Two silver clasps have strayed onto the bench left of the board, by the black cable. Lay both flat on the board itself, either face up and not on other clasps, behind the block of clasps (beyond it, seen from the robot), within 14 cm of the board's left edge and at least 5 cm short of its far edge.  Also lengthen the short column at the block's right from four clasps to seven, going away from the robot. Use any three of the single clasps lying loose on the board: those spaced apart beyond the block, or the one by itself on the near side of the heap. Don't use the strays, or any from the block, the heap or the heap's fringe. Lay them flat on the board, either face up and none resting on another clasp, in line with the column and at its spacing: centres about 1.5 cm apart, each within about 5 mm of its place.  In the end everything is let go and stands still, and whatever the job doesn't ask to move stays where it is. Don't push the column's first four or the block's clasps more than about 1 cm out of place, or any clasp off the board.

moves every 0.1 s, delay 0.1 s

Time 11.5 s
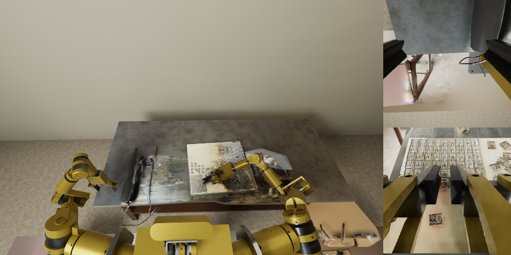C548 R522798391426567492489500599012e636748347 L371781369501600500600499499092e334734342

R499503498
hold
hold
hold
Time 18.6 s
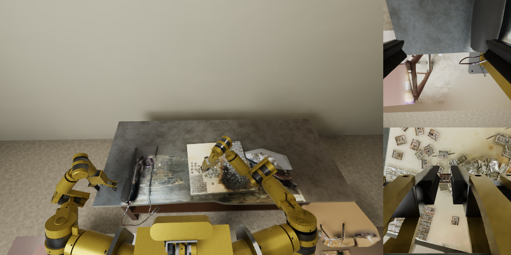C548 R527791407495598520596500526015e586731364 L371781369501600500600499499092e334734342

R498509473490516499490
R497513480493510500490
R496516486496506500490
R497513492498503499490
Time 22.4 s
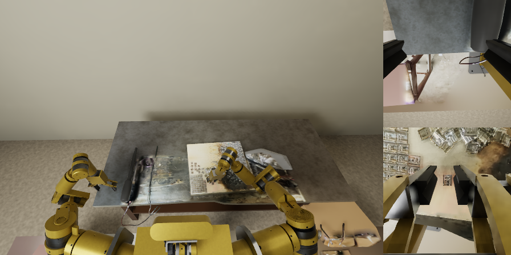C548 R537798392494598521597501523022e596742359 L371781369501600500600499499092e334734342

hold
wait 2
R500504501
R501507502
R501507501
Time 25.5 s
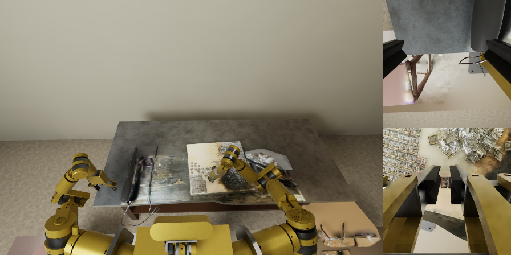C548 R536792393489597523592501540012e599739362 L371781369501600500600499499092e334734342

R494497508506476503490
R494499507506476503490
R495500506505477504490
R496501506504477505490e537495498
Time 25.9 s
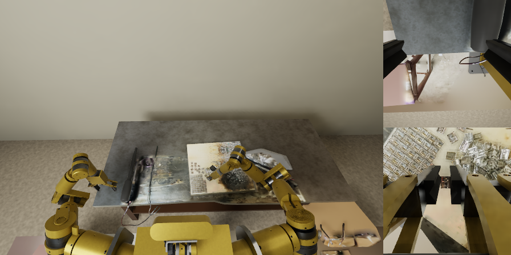C548 R530790396473593525567500574012e611738362 L371781369501600500600499499092e334734342

R497502507504477505490e537494497
R499503508504477505490
R496504507503477506490
R496505506502477506490
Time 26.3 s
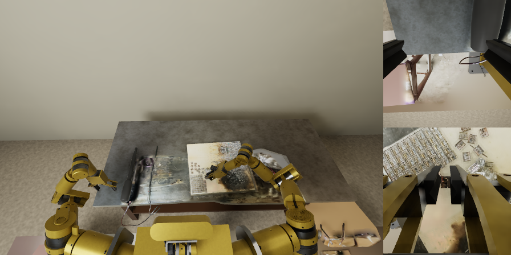C548 R526790398456588517534499594012e622737361 L371781369501600500600499499092e334734342

R496505506501478506490
R495506506500479506490
R495507504500482505490
R494507503500484504490
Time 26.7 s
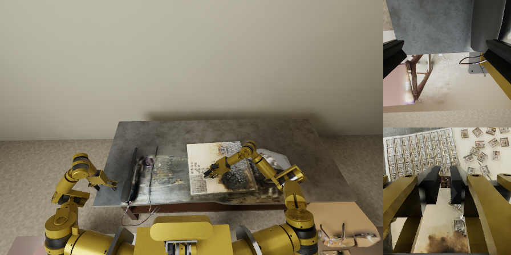C548 R525793400446584502502499600012e626737360 L371781369501600500600499499092e334734342

R494508500499489503490
R494509498499494503490
R496509497
R498508497
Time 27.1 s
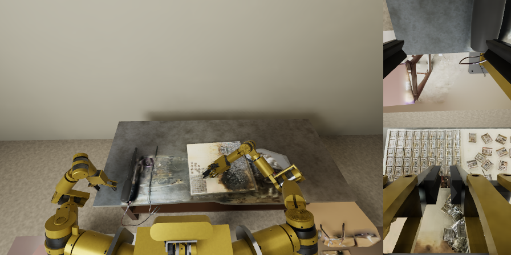C548 R522796400443582495490499600012e624738360 L371781369501600500600499499092e334734342

R499504498
hold
hold
hold
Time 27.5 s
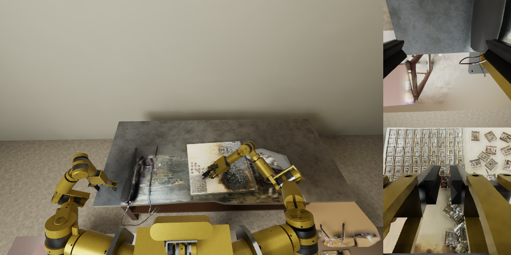C548 R522797399443582495490500600012e624739359 L371781369501600500600499499092e334734342

R499502499
R498505497
R498505497
R498505498
R499503499
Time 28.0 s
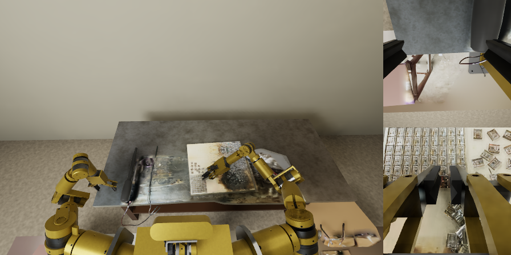C548 R521799399443582495490499600012e624740359 L371781369501600500600499499092e334734342

hold
hold
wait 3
R500500500500500499514 L505500503
R500500500500500500509 L511500506501501501500
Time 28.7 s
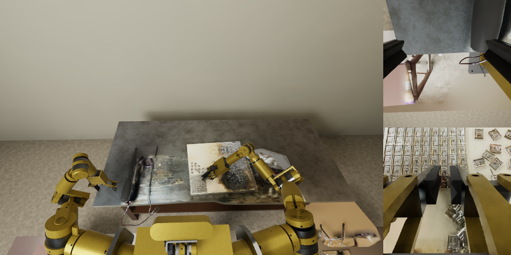C548 R521799398443582495491500600013e623740359 L371781369500600500600500499092e334733344

R499494500500500500507 L525499514503504500500e506487513
R501489499 L536498521505505500500e510483517
R506477501 L542495527507507500500
R513468503500500499500 L553495531509510499500
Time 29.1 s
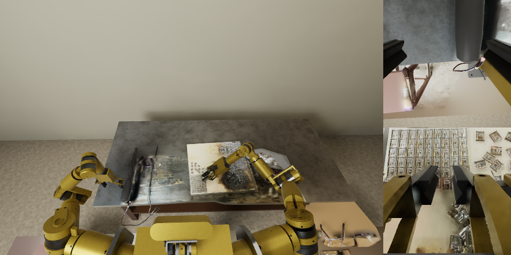C548 R521795397444582494490501599019e624738360 L384781377500600507600500492092e340730349

R523468506501500497540 L558495531510511498500
R529472507501500497540 L558495530510512498500
R527479506501501498540 L557495530510513498500
R522484505501501498540 L557496530511513497500
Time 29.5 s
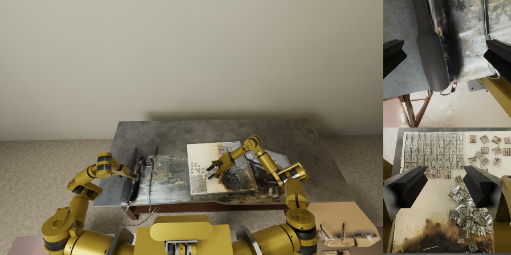C548 R530785399446584494490501599055e627732363 L405779389505598519598500478092e352729356

R515490503501500499529 L556497530511512496500
R509493503500500499516 L556498530510512496500
R504497501500500499505 L554499529508511497500
R501498501 L552500528507510497500
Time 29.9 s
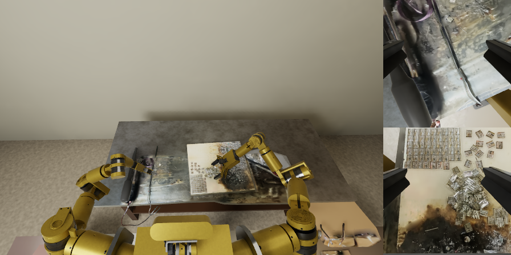C548 R536780400447585495490500600089e631729363 L431778405516593533591499459092e363729360

L545502525506507497500
L538505522505505497500
L528510517503504498500
L519514513
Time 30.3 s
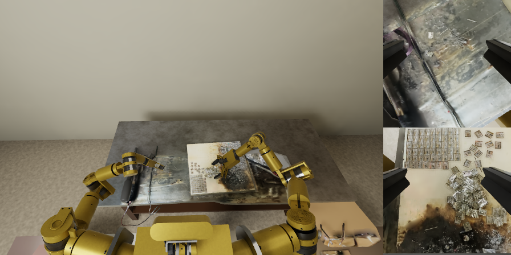C548 R536780400447585495490500600089e631729363 L446778414522589539588499452092e370729361

L511512507
L506509503
L502505502
hold
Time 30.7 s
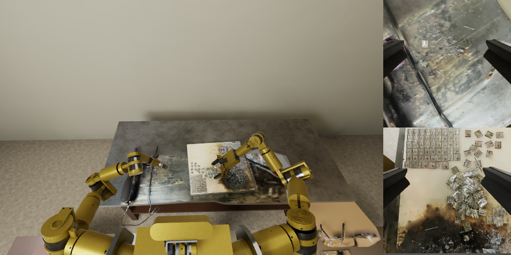C548 R536780400447585495490500600089e631729363 L450783418523589539587499451092e372730361

hold
hold
L497505503501501500460
L494509506501501500460
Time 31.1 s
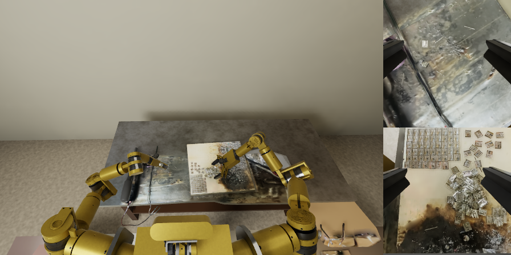C548 R536780400447585495490500600089e631729363 L451783418524589539586499450083e371731360

L484521512501500499460
L476530518502500498460
L475538519502499499477
L480541519502499499491
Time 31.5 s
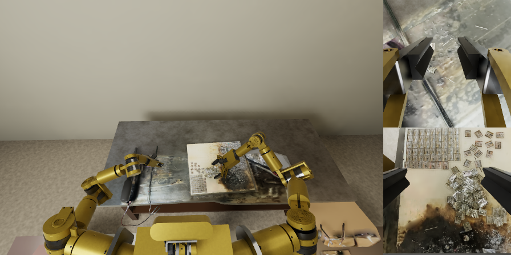C548 R536780400447585495490500600089e631729363 L444793425526587542586499449020e365735357

L491536514
L498532509
L503520505
L502512502
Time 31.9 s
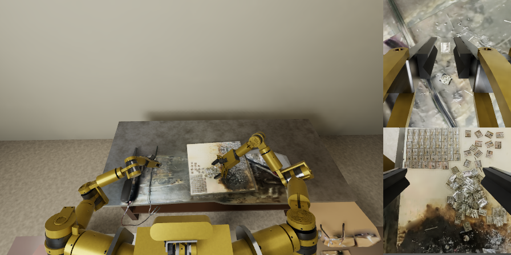C548 R536780400447585495490500600089e631729363 L442805430526586543587499450022e362740353

L502505501
L501502500
hold
hold
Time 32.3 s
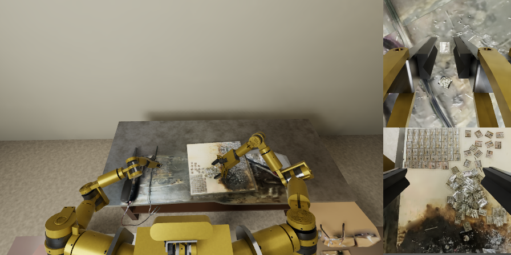C548 R536780400447585495490500600089e631729363 L442806430526586543587499450022e363740353

hold
L500503502
L501506503
L501506503
L501505502
L500503501
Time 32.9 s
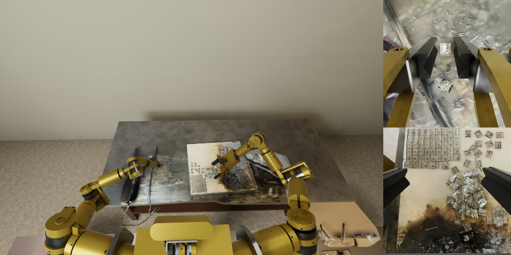C548 R536780400447585495490500600089e631729363 L442808432526586543587499450022e363741353

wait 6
L500501500
hold
hold
hold
hold
hold
L500500499
L500500499500500501478
L500500500500500501478
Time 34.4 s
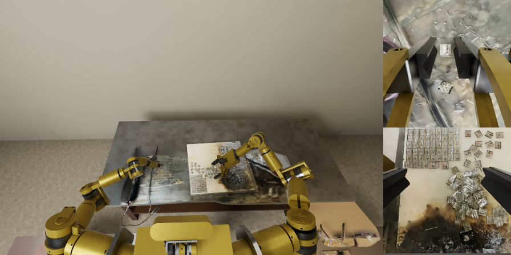C548 R536780400447585495490500600089e631729363 L442808432526586543586499450018e363741353

L500499500500500500488
L500500500499500500489
L500499500500500500489
hold
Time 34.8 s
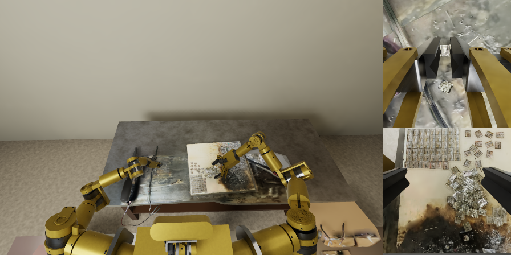C548 R536780400447585495490500600089e631729363 L442808432526587543586499450012e364741353

L500495499
L499491499
L500485501
L500480502
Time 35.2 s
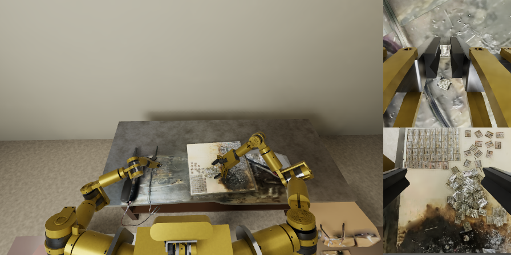C548 R536780400447585495490500600089e631729363 L442807431525587543586500449012e364740353

L501481501
L501485501
L501492501
L500497501
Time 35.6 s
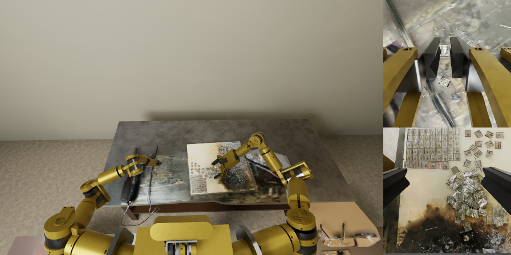C548 R536780400447585495490500600089e631729363 L443800431525587543586500449012e364737355

hold
hold
L502494501
L504488501
L521484502501502499490
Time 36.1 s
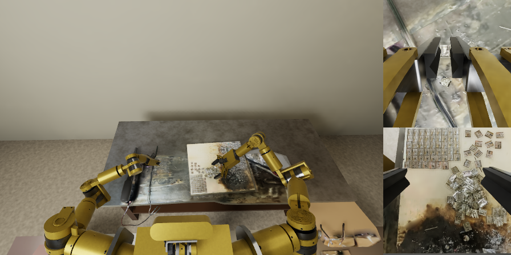C548 R536780400447585495490500600089e631729363 L442798431525587543586500450012e366736356

L536484503502503498490
L553486504503505498490
L562489504503506498490
L567491504504506497490
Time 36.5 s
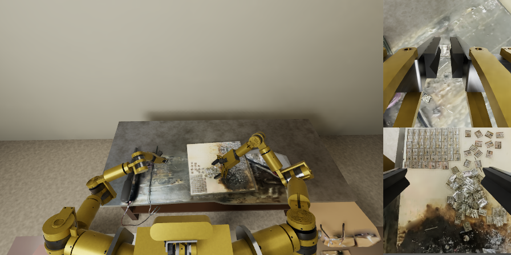C548 R536780400447585495490500600089e631729363 L461793433530585544583499445012e377733359

L567493504504507497490
L565498503504507497490
L563500505504506497490
L554505504502505498490
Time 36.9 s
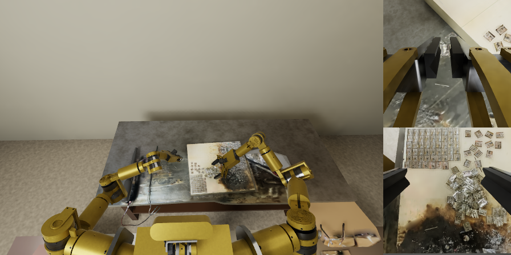C548 R536780400447585495490500600089e631729363 L488792436538580546578499438012e393731360

L547507504501503498490
L530514505
L517520504501501500490
L507517503
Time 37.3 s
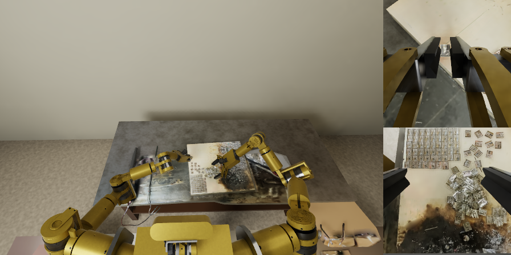C548 R536780400447585495490500600089e631729363 L501796440541579547576499435012e405729358

L504512501
L502505501
hold
hold
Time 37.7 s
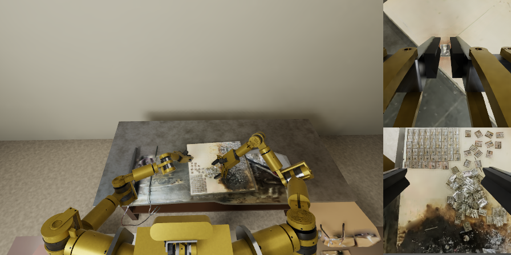C548 R536780400447585495490500600089e631729363 L502799440540579547576499435012e407729357

hold
L500500499500500500514
L500500499500500500510
L500500500500500500507
hold
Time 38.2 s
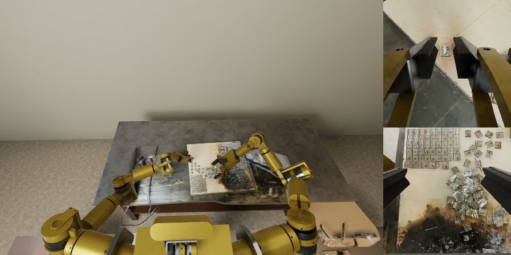C548 R536780400447585495490500600089e631729363 L502799440540579547576499435021e407729357

hold
hold
L500494500
L500487500
L485482496499502500500
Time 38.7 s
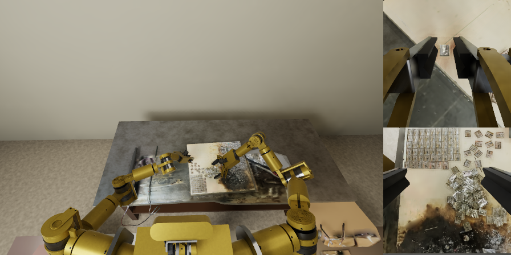C548 R536780400447585495490500600089e631729363 L502798439540579546576500435021e404729358

L469481492499504501500
L448488490499505502504
L438494486498506502500
L431501485497507503500
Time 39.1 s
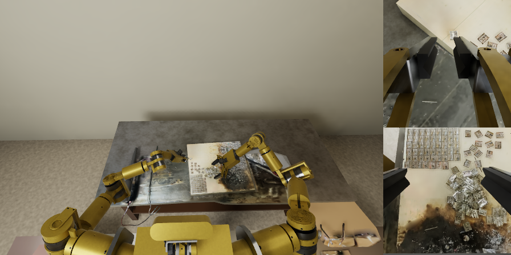C548 R536780400447585495490500600089e631729363 L485792433542581541570500429024e388730360

L430502484497508503500
L430504485497508503500
L430506485498508503500
L432508485498506503500
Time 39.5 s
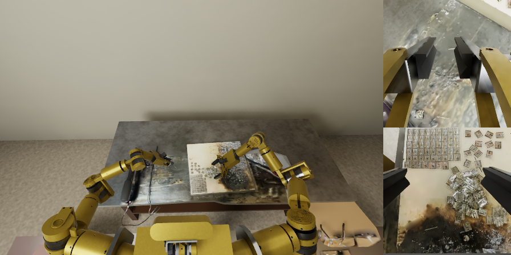C548 R536780400447585495490500600089e631729363 L459793425544584531559500419024e364732358

L434511485498505503500
L445515488498504503500
L453518491499503502500
L477522497
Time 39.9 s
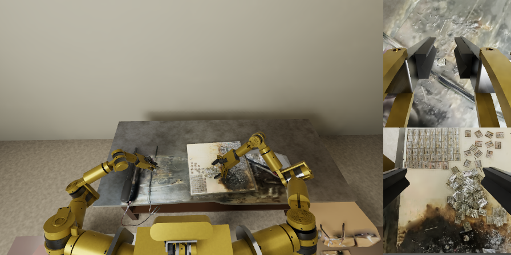C548 R536780400447585495490500600089e631729363 L438798419543586527553500415024e349733352

L497526503
L506519502
L505512500
L502506500
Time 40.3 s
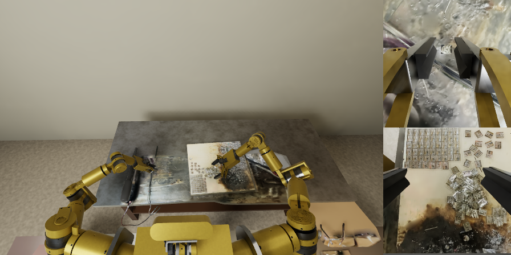C548 R536780400447585495490500600089e631729363 L436806420543586526553500415024e346735349

L501502500
hold
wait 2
L502502501
L503505502
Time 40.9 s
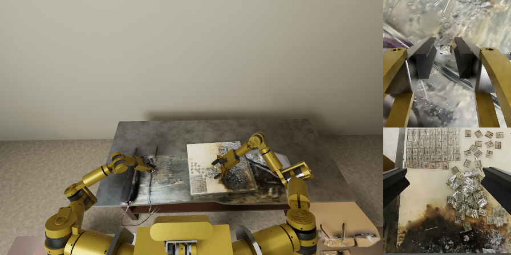C548 R536780400447585495490500600089e631729363 L436807420543587526553500415024e347736349

L503505501
L502504500
L501502500
hold
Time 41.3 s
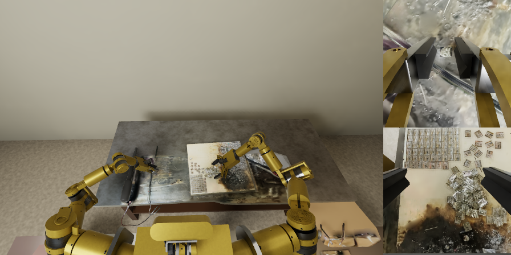C548 R536780400447585495490500600089e631729363 L437808420543586526553500415024e348737349

hold
hold
hold
hold
L501501500
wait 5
L500501501
hold
L501501500499500500476
L501500500499500500476
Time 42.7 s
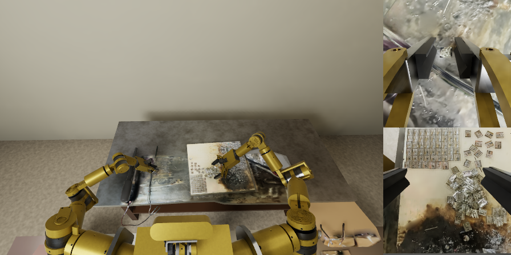C548 R536780400447585495490500600089e631729363 L438808421543586526553500415015e348737349

L500500500500500500486
L500500500
hold
hold
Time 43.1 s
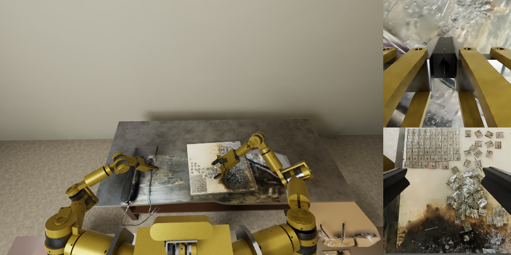C548 R536780400447585495490500600089e631729363 L438808421543586526553500415000e348737350

hold
L500499500
L500497500
L500498500500500500526
L500499501500500500526
L500499501500500500521
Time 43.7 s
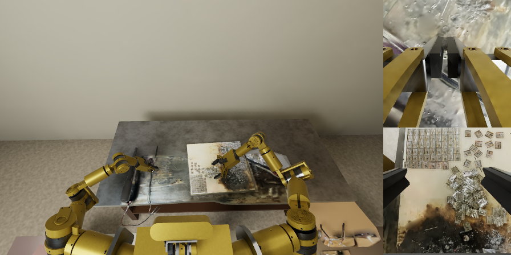C548 R536780400447585495490500600089e631729363 L438808420543586526553500415014e348737350

L500499500
hold
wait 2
L498497500
L496494498499501500500
